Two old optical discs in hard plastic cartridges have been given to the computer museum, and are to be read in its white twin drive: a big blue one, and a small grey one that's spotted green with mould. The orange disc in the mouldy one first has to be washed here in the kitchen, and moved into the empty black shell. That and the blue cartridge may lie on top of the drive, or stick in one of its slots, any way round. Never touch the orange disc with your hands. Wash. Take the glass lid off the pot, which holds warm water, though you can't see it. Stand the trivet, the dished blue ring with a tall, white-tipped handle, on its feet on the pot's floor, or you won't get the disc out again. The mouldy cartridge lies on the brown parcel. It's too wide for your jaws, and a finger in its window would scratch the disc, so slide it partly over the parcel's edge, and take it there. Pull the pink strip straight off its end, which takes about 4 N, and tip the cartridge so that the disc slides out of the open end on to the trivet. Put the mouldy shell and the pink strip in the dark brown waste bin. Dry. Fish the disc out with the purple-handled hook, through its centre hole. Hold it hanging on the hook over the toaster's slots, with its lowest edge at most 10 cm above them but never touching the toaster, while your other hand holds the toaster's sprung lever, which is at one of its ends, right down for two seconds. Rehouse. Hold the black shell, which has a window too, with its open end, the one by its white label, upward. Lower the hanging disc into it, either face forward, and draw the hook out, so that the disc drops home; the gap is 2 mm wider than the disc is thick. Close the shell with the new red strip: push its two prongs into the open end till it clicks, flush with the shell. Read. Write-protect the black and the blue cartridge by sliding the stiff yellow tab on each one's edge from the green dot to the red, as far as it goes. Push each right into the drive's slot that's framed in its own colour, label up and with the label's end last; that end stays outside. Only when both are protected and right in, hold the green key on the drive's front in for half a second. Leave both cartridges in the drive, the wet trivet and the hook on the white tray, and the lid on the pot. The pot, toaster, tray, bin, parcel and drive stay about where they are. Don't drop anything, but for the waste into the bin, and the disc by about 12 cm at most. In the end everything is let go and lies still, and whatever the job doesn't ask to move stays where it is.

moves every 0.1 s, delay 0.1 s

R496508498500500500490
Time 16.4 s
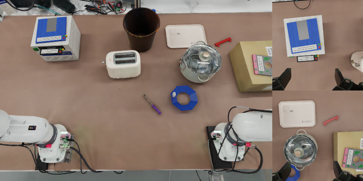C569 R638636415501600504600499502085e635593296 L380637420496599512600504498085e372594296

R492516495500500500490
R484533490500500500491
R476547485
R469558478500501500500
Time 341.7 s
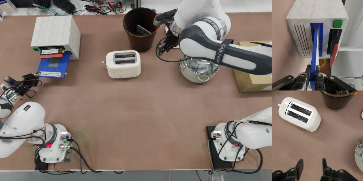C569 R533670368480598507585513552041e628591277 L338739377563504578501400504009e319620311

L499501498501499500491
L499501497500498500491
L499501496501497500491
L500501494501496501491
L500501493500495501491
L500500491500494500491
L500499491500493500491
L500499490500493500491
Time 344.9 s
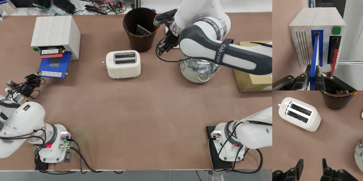C569 R533670368480598507585513552041e628591277 L339739378545504589501400504009e320618309

L497500498
L497500498
L497500498
L497500498
L497500498
L497500499
L498500499
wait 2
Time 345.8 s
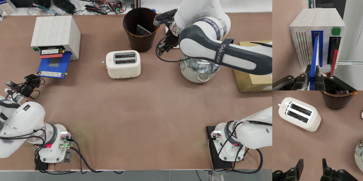C569 R533670368480598507585513552041e628591277 L338739378545504589500400505009e320618309

hold
hold
hold
hold
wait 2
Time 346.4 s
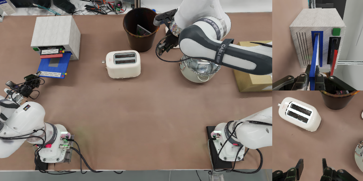C569 R533670368480598507585513552041e628591277 L338739378545504589500400505009e320618309

hold
L502500495
L502500489
L502500484
L502499481
L504499480501497500491
L506499480501496501491
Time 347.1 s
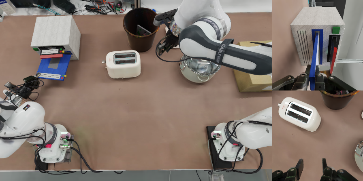C569 R533670368480598507585513552041e628591277 L338739375547504588500400505009e320618308

L509499482501493501491
L511499484502492502491
L512498487502490502491
L510497491503488503491
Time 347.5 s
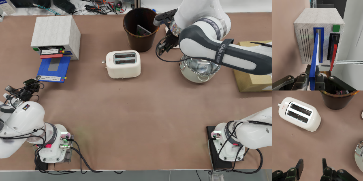C569 R533670368480598507585513552041e628591277 L339739370544505590499400506009e319618306

L508496493503487503491
L506496495503486503491
L506497495502486503491
L505497495502485503491
